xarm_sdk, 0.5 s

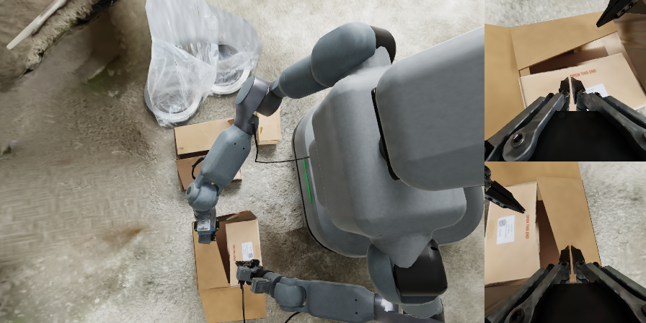R 428 160 86, 9 52 -85, 99 -12 4, 5. L 332 269 76, 54 -26 -80, -33 -94 9, 6. Camera 279 62 1333, -2 -14 -99, -99 15 0
right.set_servo_cartesian([427.6, 160.1, 85.6, 177.5, -31.7, 84.4])
right.set_gripper_position(40)
left.set_servo_cartesian([331.7, 268.5, 75.7, 173.9, -36.3, -15.9])
left.set_gripper_position(46)

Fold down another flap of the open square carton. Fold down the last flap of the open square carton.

right.set_servo_cartesian([393.1, 106.5, 154.2, 161.9, -36.1, 105.8])
right.set_gripper_position(42)
left.set_servo_cartesian([351.4, 369.8, 152.8, 178.5, -33.6, -28.0])
left.set_gripper_position(48)
